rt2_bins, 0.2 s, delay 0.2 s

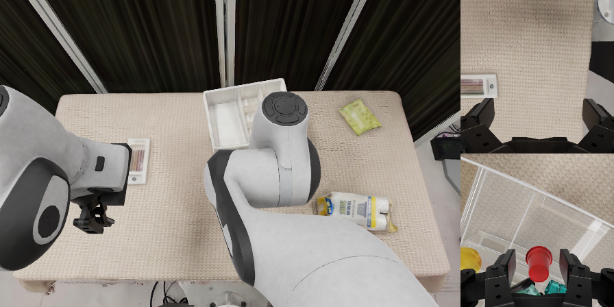R 444 -60 155, 4 1 -100, -62 79 -2, 43. L 332 249 302, 0 -2 -100, -100 -2 0, 85. Camera 196 15 854, 39 1 -92, 2 -100 0

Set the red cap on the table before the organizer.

0 128 128 128 128 128 128 124 128 128 128 128 128 128 0
